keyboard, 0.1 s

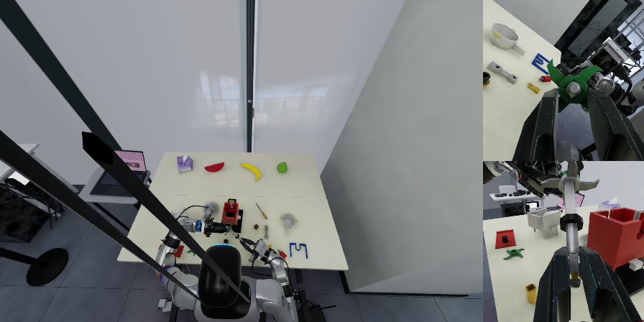R -17 866 284, -85 -6 52, 52 -3 85, 10. L -92 817 324, 99 10 -7, 0 -62 -78, 22. Camera 1005, -2 74 67, 100 3 0

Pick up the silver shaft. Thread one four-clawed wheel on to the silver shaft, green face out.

R> x10 L> d1 x2
